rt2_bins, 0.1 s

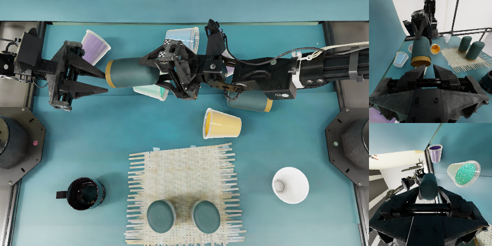R 141 81 156, 24 91 -34, -19 -29 -94, 56. L 124 189 131, -11 -98 -19, -99 12 -5, 24. Camera -129 4 677, 28 0 -96, 0 -100 0

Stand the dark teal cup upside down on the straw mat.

0 121 121 132 115 128 132 46 127 133 132 125 138 139 156
